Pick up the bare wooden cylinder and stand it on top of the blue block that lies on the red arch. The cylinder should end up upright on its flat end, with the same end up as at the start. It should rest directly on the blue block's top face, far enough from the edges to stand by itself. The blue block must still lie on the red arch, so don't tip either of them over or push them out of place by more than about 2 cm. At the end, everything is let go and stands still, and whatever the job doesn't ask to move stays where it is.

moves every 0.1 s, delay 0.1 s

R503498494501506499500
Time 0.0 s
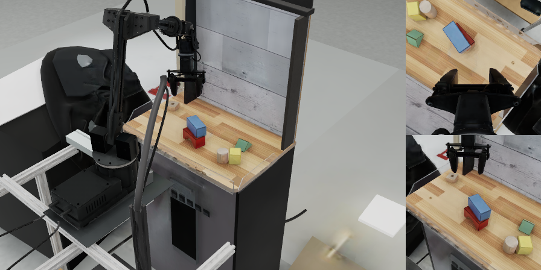C536 R492681542500595469401504513052

R507495491504512498500
R511494485504517497500
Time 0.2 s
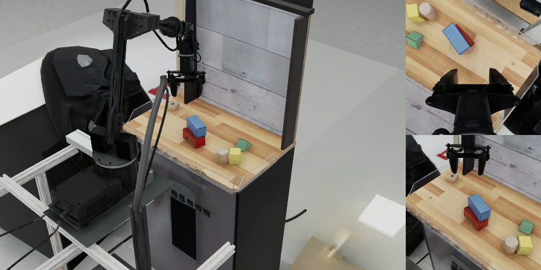C536 R492681540499595468402505517052

R514492482505519496500
R513494482506520496500
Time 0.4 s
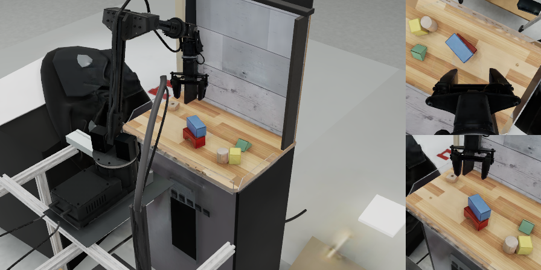C536 R494680537498595468403506525052

R513496482506521497500
R514497482506520497500
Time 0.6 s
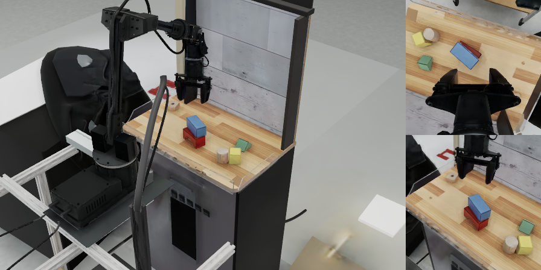C536 R497679532496596471409508541052

R514498482506520496500
R513500481506521496500
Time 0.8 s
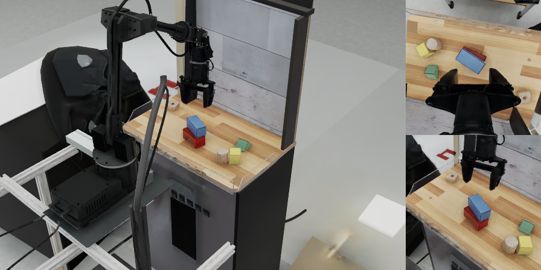C536 R499679528494596474415509553052

R513501482506521496500
R513502482505521496500
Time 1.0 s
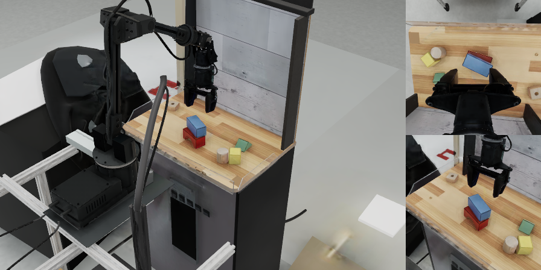C536 R501680524493597477424509564052

R513503482505520496500
R513504482505520496500
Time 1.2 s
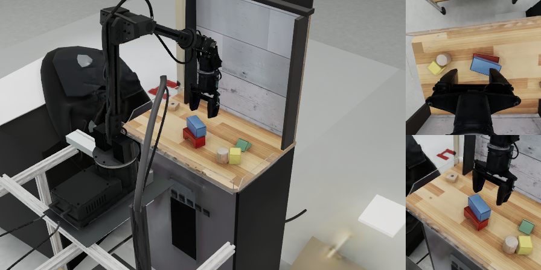C536 R503681521492598479431510572052

R514505482506521496500
R513507482506521496500
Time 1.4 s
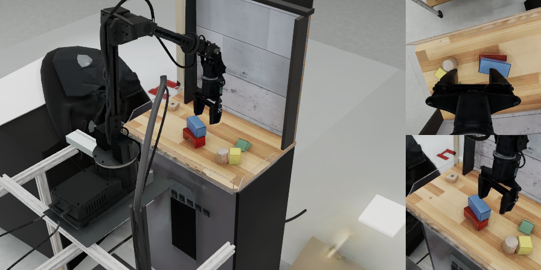C536 R506682516492598483444509582052

R513508482505521496500
R513509483505521496500
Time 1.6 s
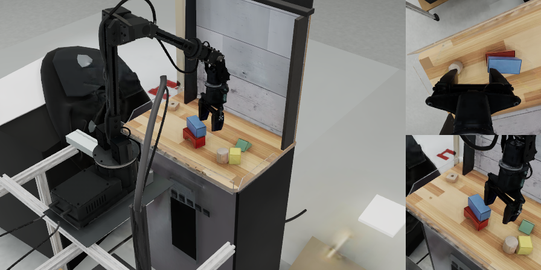C536 R508684512492599487456508589052

R512509485505520496500
R508506491503513498500
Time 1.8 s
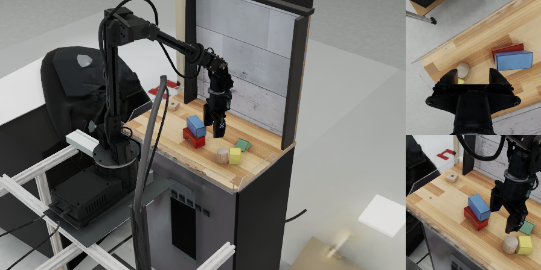C536 R509686509492599490465507594052

R507506494503511498500
R508507495503512497500
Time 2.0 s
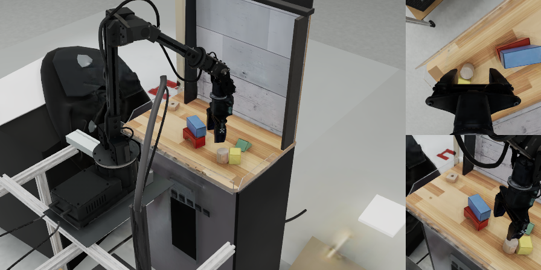C536 R511687506493599492476506597052

R506508493503511498500
R506507495503509498500
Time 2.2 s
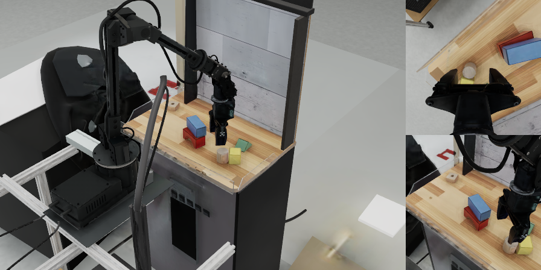C536 R512688505494600494481505598052

R505504497502507498500
R504504499502506498500
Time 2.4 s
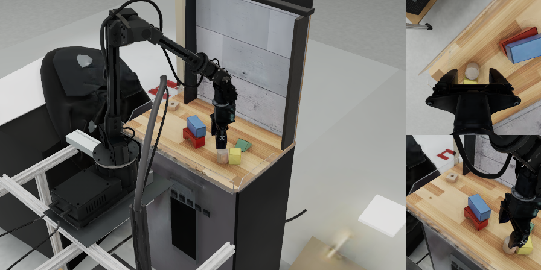C536 R512690504495600495486504599052

R504506499502507498500
R505507498502508499500
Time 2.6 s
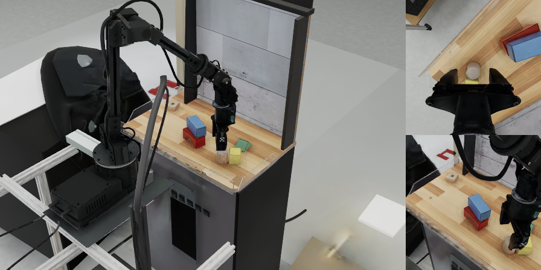C536 R513691503495600496490503599052

R505506497502508499500
R504504499502506498500
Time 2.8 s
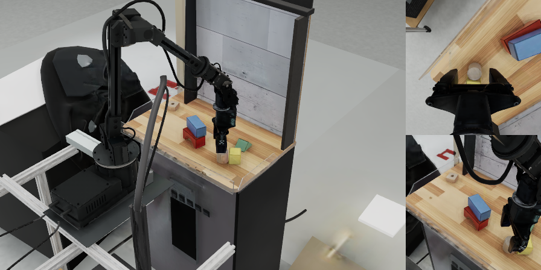C536 R513692503495600497494503600052

R503501501501503498500
R503500502
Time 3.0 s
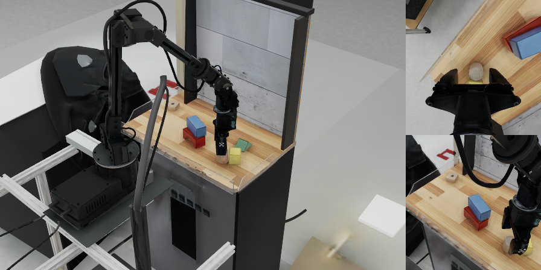C536 R514693502496600497497503600052

R503500502
R503500502
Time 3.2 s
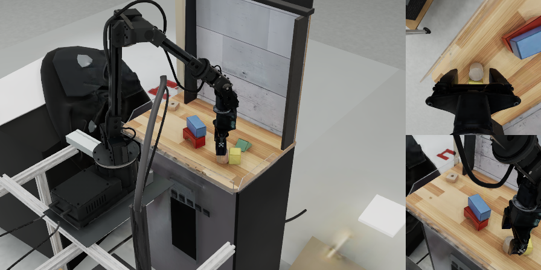C536 R514693502496600497497503600052

R503500502
R502500501
R502499502
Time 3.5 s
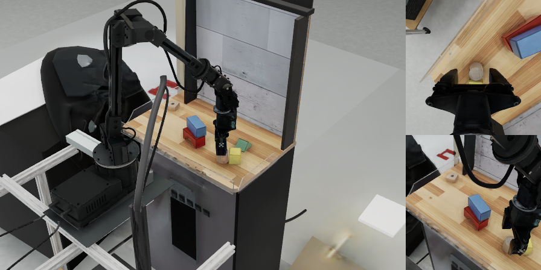C536 R514693502496600497498503600052

R501499501
hold
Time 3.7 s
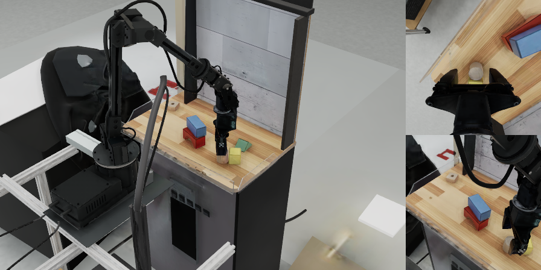C536 R514693502496600498498502600052

R501507501
R502512502
R500514501
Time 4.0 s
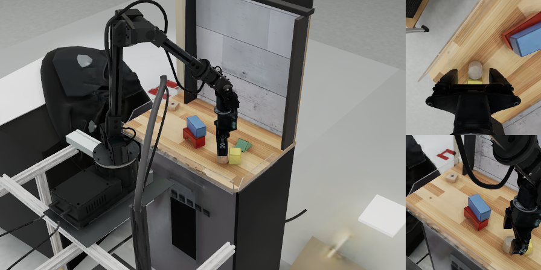C536 R515694503498600498498502600052

R500511501
R499509501
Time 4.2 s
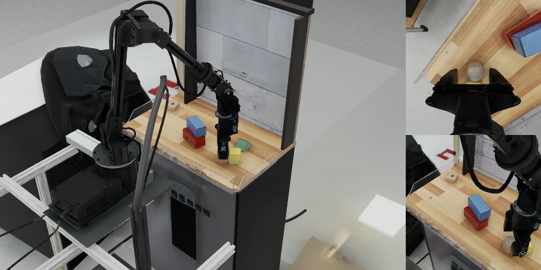C536 R515697503498600498499502600052

R498509500
R498509500
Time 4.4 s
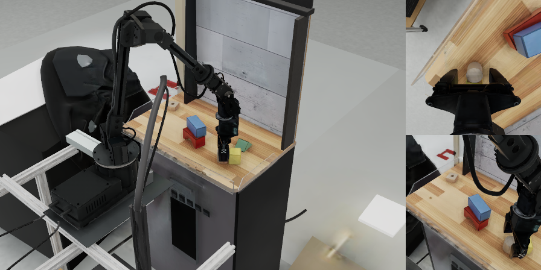C536 R516698503498600498499502600052

R498508499
R497507500
